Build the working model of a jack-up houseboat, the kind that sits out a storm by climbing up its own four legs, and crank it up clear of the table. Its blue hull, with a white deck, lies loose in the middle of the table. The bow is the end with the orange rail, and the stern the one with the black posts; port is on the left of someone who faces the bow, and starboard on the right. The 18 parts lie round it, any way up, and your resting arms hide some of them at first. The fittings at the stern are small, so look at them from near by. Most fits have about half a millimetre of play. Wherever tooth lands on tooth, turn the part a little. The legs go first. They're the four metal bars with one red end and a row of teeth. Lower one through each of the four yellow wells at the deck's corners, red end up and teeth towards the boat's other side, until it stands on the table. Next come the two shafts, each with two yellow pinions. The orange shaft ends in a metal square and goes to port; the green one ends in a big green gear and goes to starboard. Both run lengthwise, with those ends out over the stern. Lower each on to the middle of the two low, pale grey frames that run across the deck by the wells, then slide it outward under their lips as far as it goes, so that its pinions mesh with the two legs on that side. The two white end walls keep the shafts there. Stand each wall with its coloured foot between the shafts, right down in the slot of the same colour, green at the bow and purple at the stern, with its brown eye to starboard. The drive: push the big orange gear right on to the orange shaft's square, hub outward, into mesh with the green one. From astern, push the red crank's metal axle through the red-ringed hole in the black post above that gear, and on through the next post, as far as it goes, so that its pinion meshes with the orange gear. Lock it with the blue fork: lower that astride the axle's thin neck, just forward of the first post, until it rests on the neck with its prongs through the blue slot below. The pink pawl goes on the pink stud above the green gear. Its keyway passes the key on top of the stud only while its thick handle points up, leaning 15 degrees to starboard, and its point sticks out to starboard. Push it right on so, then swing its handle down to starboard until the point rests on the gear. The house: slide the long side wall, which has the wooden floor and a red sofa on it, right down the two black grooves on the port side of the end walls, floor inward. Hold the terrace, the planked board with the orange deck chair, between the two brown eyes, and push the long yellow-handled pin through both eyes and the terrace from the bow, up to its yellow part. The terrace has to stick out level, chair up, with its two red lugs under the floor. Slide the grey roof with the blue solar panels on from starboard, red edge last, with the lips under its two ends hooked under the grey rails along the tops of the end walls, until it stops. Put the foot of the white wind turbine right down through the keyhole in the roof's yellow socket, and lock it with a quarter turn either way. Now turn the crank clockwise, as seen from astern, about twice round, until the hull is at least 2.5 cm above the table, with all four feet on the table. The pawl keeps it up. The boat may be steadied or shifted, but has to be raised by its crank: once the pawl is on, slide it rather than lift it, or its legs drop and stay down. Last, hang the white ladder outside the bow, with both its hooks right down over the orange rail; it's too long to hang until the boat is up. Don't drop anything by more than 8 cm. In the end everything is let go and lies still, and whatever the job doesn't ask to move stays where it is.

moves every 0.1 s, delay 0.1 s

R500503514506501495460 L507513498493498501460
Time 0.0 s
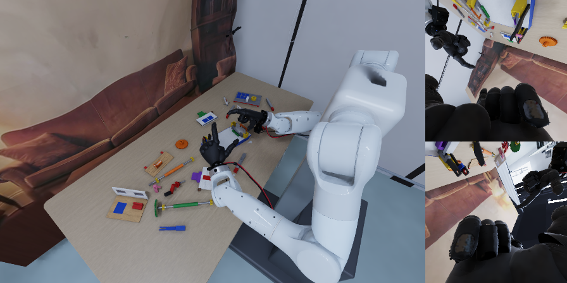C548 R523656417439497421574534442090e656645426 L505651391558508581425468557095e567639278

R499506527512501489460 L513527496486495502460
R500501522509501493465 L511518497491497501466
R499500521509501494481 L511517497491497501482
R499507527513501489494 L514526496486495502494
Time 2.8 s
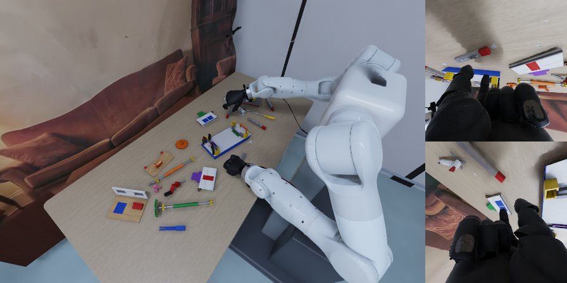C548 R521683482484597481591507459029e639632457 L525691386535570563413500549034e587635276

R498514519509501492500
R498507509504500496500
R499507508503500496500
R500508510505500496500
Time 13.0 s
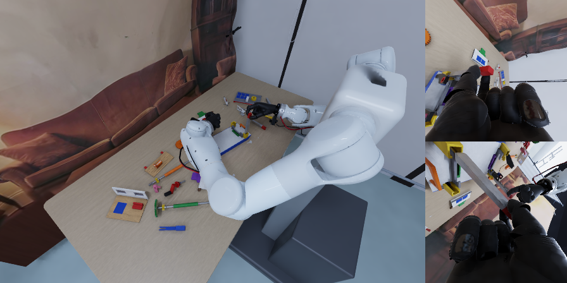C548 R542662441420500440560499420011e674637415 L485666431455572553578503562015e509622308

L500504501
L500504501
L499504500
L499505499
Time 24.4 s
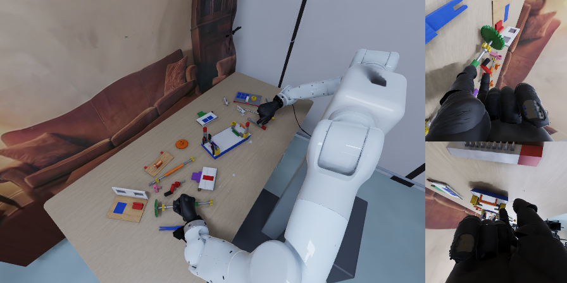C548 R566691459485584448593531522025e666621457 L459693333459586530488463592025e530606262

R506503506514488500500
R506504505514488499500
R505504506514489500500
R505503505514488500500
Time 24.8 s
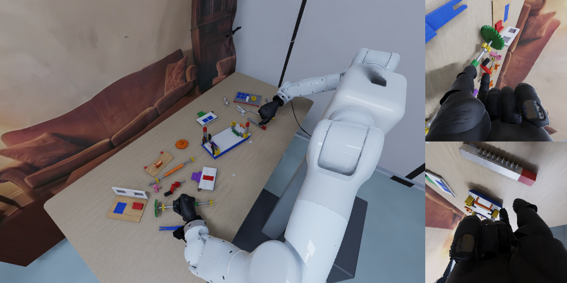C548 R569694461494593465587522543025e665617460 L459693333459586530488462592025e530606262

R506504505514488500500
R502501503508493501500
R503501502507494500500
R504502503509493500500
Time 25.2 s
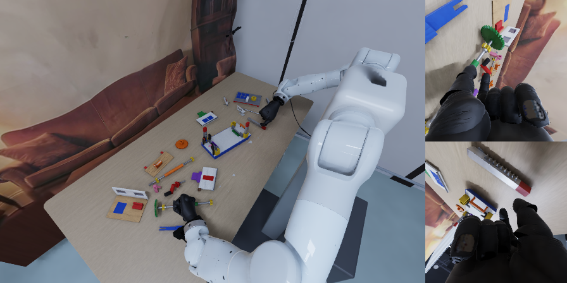C548 R571695463498598480580514558025e665614462 L459693333460586530487462592025e530606262

R503502503509493500500
R503503503509493499500
R503502504510492500500
R503502504510492500500
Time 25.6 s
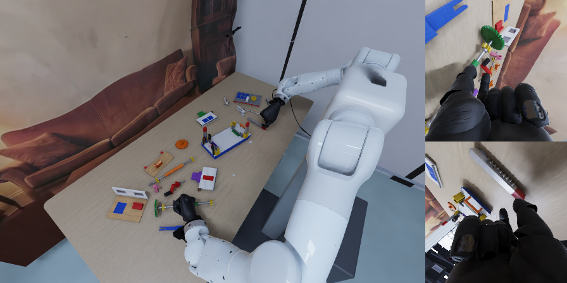C548 R574697464500600495573503568025e665612464 L459693333460586530487462592025e530606262

R502501502506495500500
hold
hold
hold
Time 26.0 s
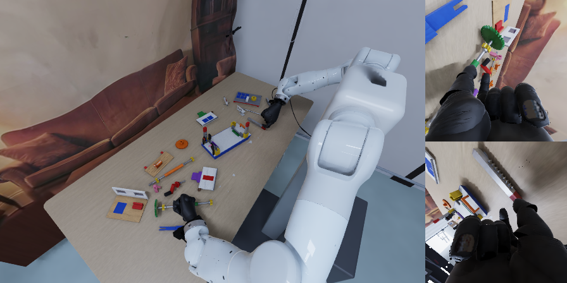C548 R574697465500600500570500572025e665611464 L459693333460586530487462592025e530606262

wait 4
R500508502
R500515503
R500512501
R500510500
R500510500
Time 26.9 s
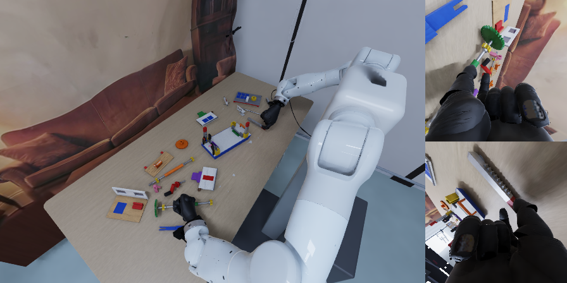C548 R574701466500600501570499572026e664613464 L459693333460586530487462592025e530606262

R500509499
R500508499
R499508499
R500508499
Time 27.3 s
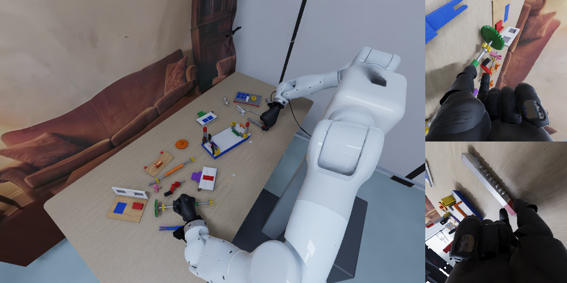C548 R575705466500600501570499572026e663616463 L459693333460586530487462592025e530606262

R499506499
R499504499499501500488
R499503499499500501488
R500502499499500500494
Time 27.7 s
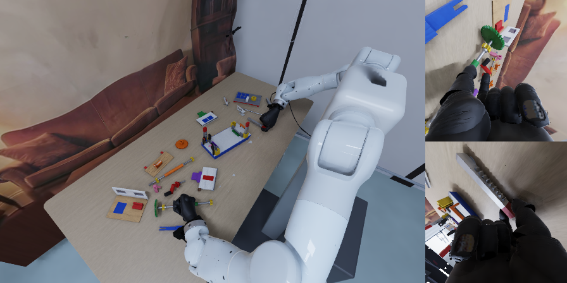C548 R574707466500600500570500572016e662617462 L459693333460586530487462592025e530606262

R500502499
R499502499499500500487
R500501498500500500487
R500501499500500500493
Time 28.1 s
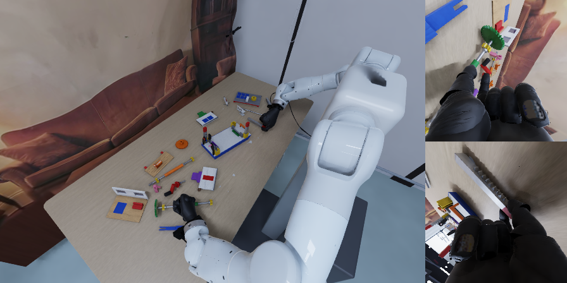C548 R574707466500600500570500572011e661617462 L459693333460586530487462592025e530606262

R500501498499500500493
R500501499499500500493
hold
hold
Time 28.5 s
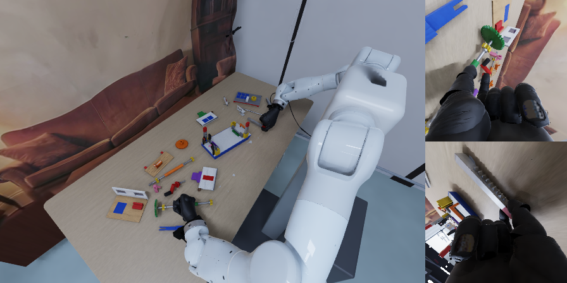C548 R574707466500600500570500572011e662617462 L459693333460586530487462592025e530606262

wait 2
R499485499499502500493
R497470499497503500493
R491466502492506501493
R485472502487510502493
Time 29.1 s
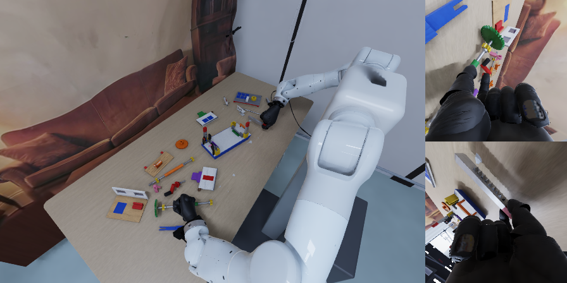C548 R572699465500600493574505567011e663615463 L459693333460586530487462592025e530606262

R485478501486511502493
R484480501486511502493
R484481500485512502493
R484482501485512501493
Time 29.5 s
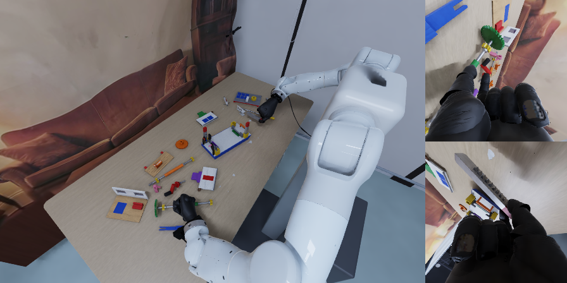C548 R567691465496597474582518554011e663616463 L459693333460586530487462592025e530606262

R485483501486511501493
R484483501486511502493
R485484501486512502493
R485484501486512501493
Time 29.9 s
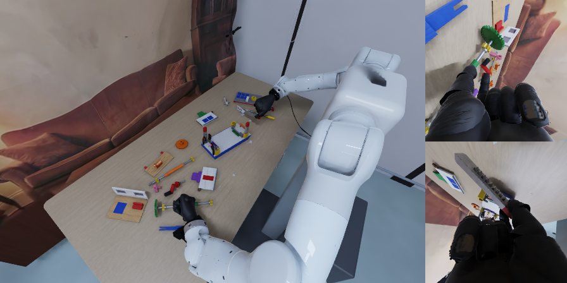C548 R560684465488589455589529534011e662619461 L459693333460586530487462592025e530606262

R485484500485511501493e499502499
R485484500485511502493e500500500
R486487501486511501493
R485485501486512501493
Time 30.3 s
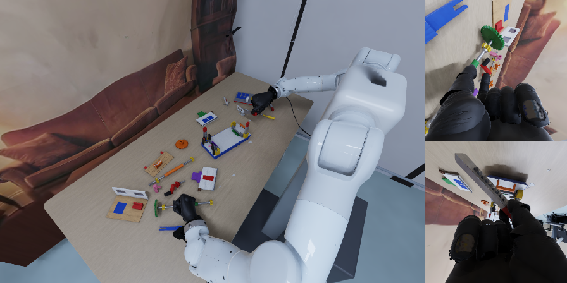C548 R554678465478576439593535511011e662621459 L459693333460586530487462592025e530606262

R485485499486511501493
R486485499486511502493e502501498
R485485499485511502493e502499499
R487488497486510501493
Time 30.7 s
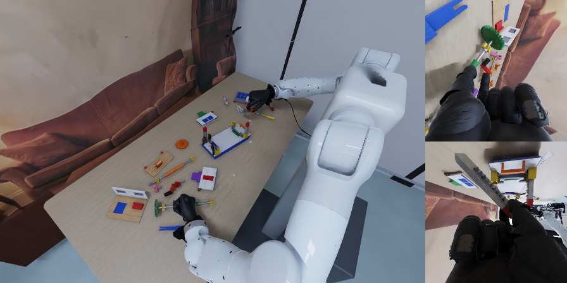C548 R548672465465561429592537486011e662624457 L459693333460586530487462592025e530606262

R486487498486511501493
R485487498485511501493
R485486499486511502493
R485486498486511502493
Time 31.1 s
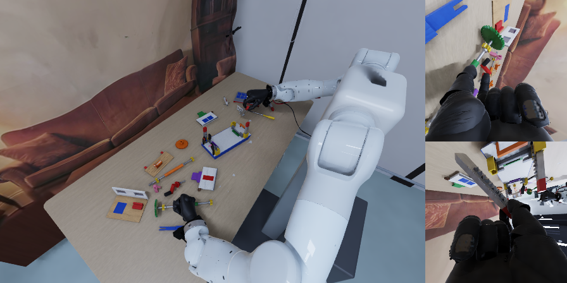C548 R541667464451543424587531461011e663626454 L459693333460586530487462592025e530606262

R485486498485511502493
R485487498485511502493
R485487498486511502493
R485487498486511502493
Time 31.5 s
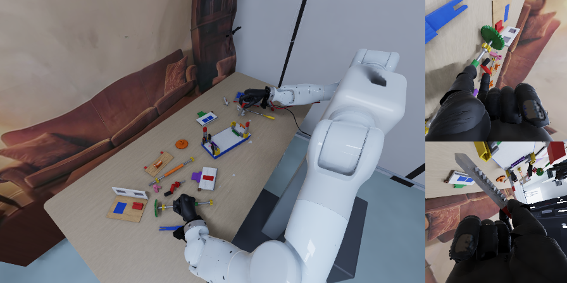C548 R535662464437525426578522441011e663630450 L459693333460586530487462592025e530606262

R485487498485511502493
R485489498485511502493
R485490498485511502493
R487491498487510501493
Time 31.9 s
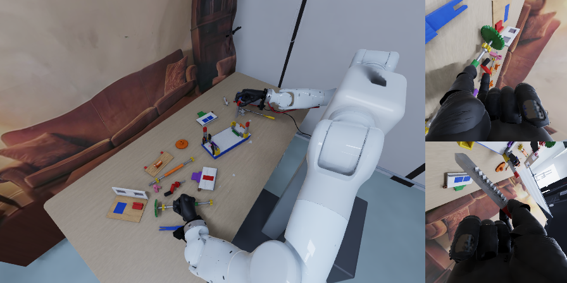C548 R529659463427510433568510427011e662634445 L459693333460586530487462592025e530606262

R492493498492506501493
R496499499496503501493
R498505502498502501493
R498507502498502501493
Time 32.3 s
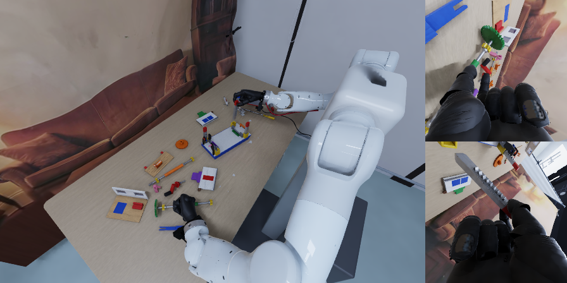C548 R526659463421503438562502421011e660637441 L459693333460586530487462592025e530606262

R498506501
R497505501498502501493
R497505502
R498503501
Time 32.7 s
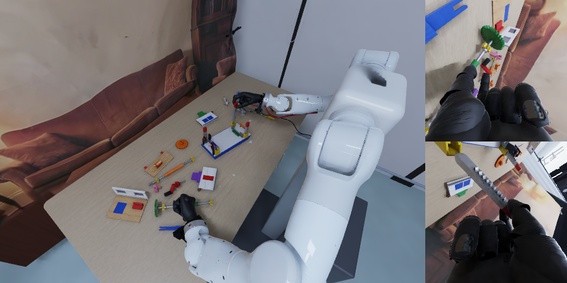C548 R525662462420501440560500420011e659638440 L459693333460586530487462592025e530606262

R499499501
R499497501
R500497501
R500497501
R499497501
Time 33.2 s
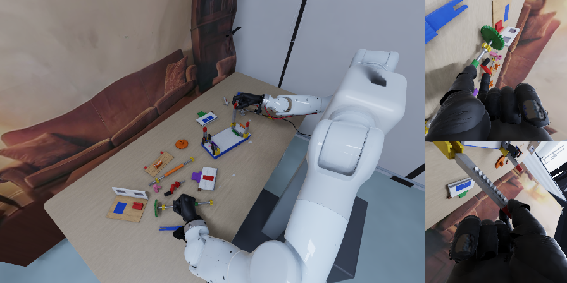C548 R525663462420501440560500420011e659639439 L459693333460586530487462592026e530606262

R500498501
hold
hold
hold
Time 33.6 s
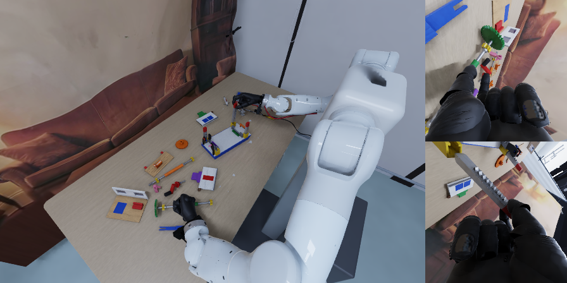C548 R525662462420500440560500420011e659639440 L459693333460586530487462592026e530606262

hold
R502502502498499499493
R504504502497497498493
R502505503
R499503503
R498503501
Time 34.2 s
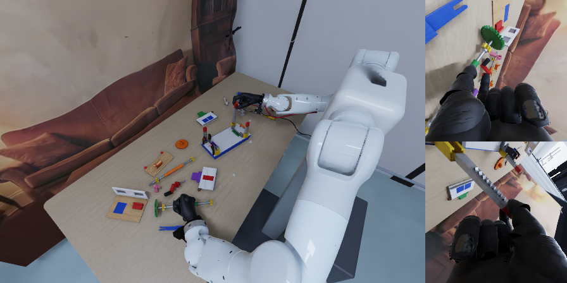C548 R526663463421500438562497421011e659638440 L459693333460586530487462592026e530606262

R498504499
R498504499
R497504499
R499505499
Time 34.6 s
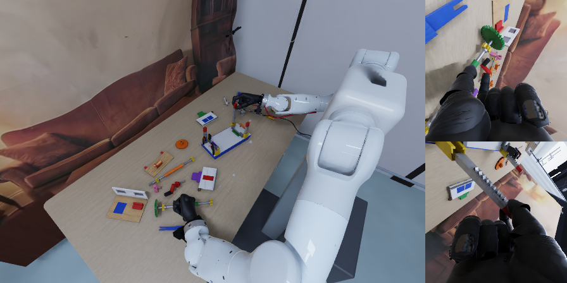C548 R525664464421500438562497421011e658638441 L459693333460586530487462592026e530606262

R501505499
R501505499
R501505499
R501504499
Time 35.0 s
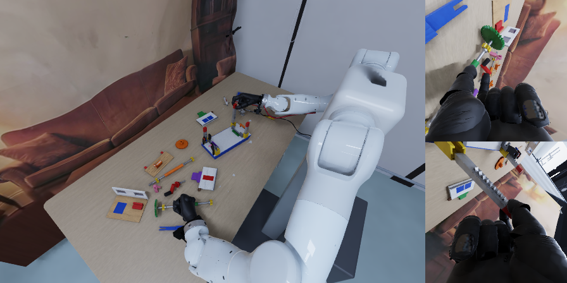C548 R525664464421499438562498421011e657639440 L459693333460586530487462592026e530606262

R501504499
R501504499
R501504499
R501504499
R500504499
R500503500
R501503500
R501503500
R501503500
R500503500
R500503500
R501503500
R501503500
R501503500
R501501499
R501500499499501500493
R500500499
R500500500
R499500500
R499500499
R500500498
R501500498
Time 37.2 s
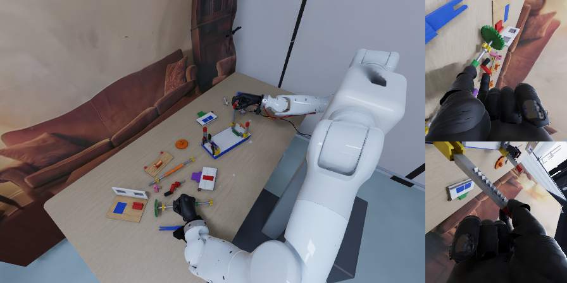C548 R525664463421499439561497421011e657639440 L459693333460586530487462592026e530606262

R501500498
R502500499
R502500500
R502500501
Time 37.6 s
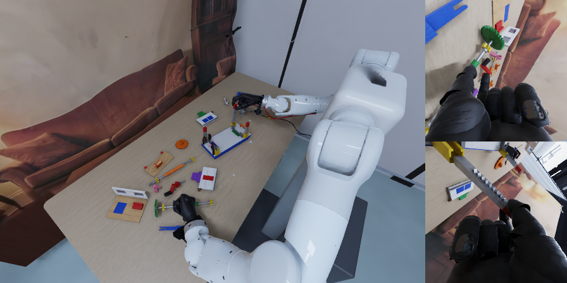C548 R525664463421499439561497421011e658639440 L459693333460586530487462592026e530606262

R501500502
R501500503
R500500503
R499500503
R499500502
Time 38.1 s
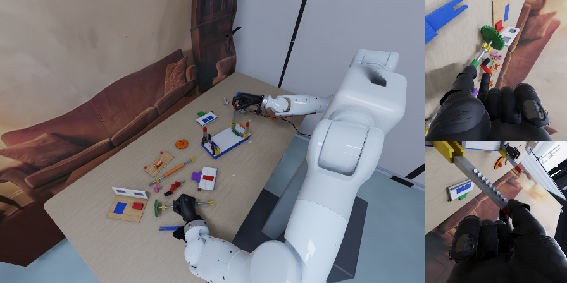C548 R525664463421499439561497421011e658639440 L459693333460586530487462592026e530606262

R500500500
R500501500
R500503500
R500503500
R500503500
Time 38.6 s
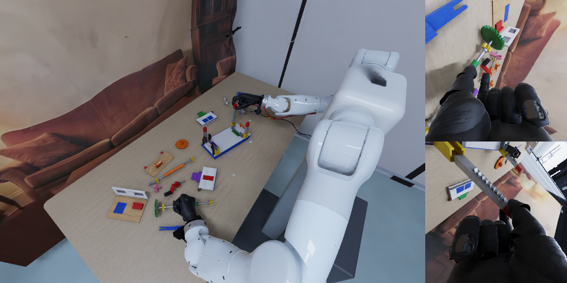C548 R525664463421498439561498421011e658639440 L459693333460586530487462592026e530606262

R500503500
R500503500
R501503500
R501503500
R501503500
R501503500
R501503500
R501503500
R501503500
R501503500
R501503500
R501501500499501499493
R501499500498501500493
R500500500
R498500501
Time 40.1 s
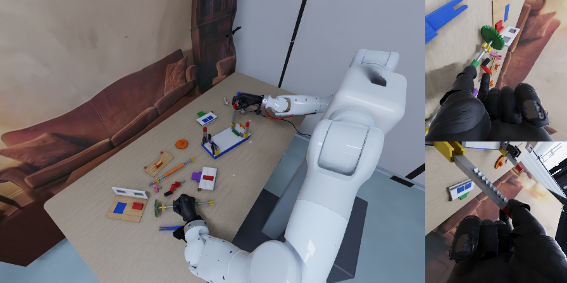C548 R525664463420498440560497420011e658639439 L459693333460586530487462592026e530606262

R498500500
R498500498
R499500497
R501500497
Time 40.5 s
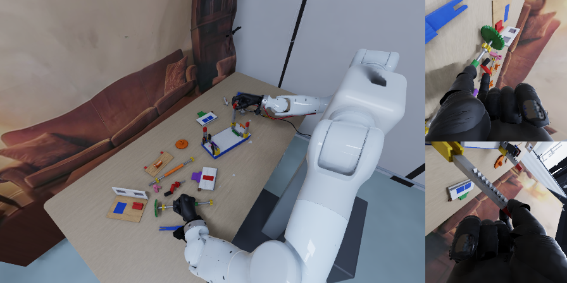C548 R525664463420497440560496420011e657639439 L459693333460586530487462592026e530606262

R502500497
R503500498
R503500500
R503499502
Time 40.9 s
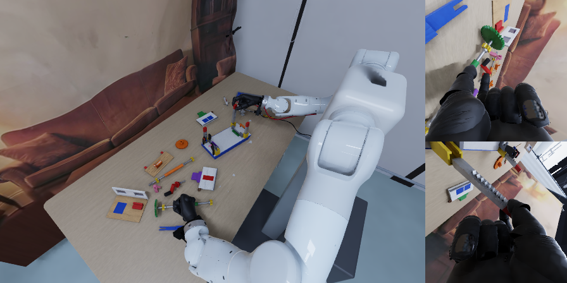C548 R525664462420497440560496420011e658639439 L459693333460586530487462592026e530606262

R502499504
R501499504
R499499504
R498499504
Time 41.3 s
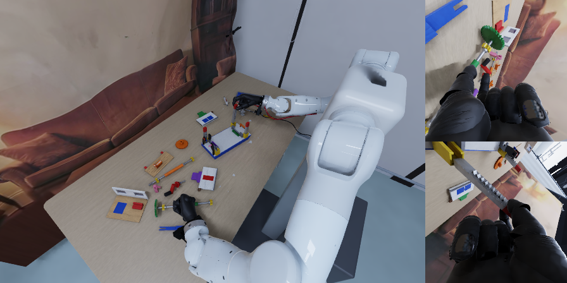C548 R525664463420497440560496420011e658639439 L459693333460586530487462592026e530606262

R499499502
R499499499
R499501499
R500503500
R500503500
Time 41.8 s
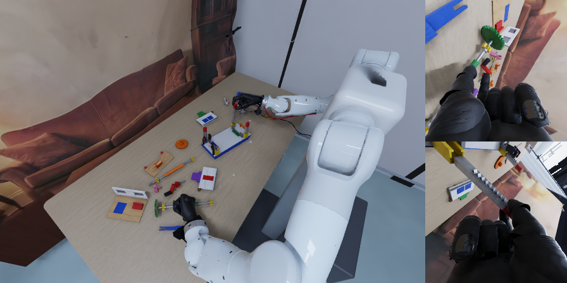C548 R525664463420497440560497420011e658639439 L459693333460586530487462592026e530606262

R500503500
R500503500
R500503500
R500503500
R501503500
R501503500
R501503500
R501503500
R501503500
R501503500
R501503500
R501503500
R500498500
R500494500
R502495500499502500493
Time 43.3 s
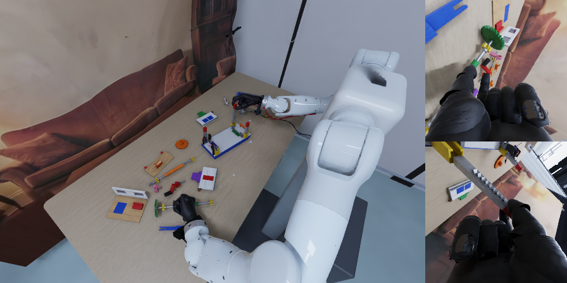C548 R525665463420498440560495420010e658639439 L459693333460586530487462592026e530606262

R503494500498504501493
R501494501499503501493
R499494500
R499494501
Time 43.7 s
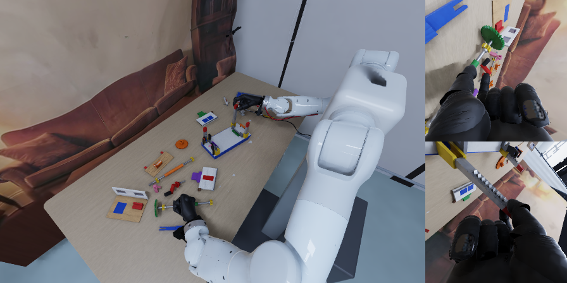C548 R526665463418498443557494418010e659639438 L459693333460586530487462592026e530606262

R499493501
R499493501
R499495501
R499497501
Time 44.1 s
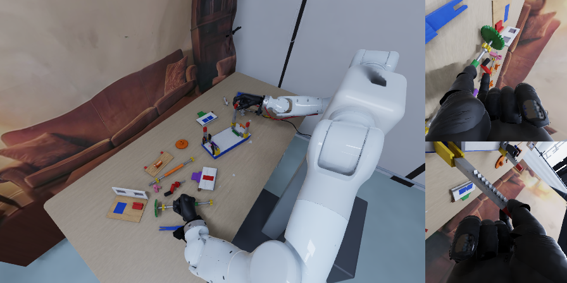C548 R526664463418497443557494418010e659639438 L459693333460586530487462592026e530606262

R500498501
hold
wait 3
R500500500499500499493
R500501500499500497493
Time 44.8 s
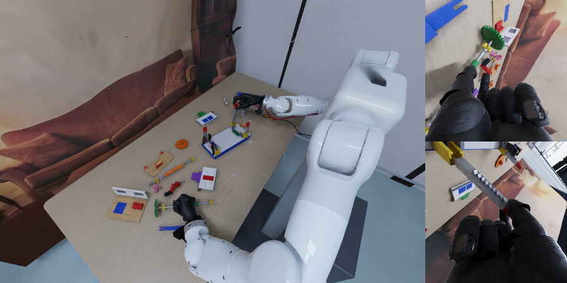C548 R526663463418497443557494418010e659639438 L459693333460586530487462592026e530606262

R499502500
R498502501
R498504500
R497504500
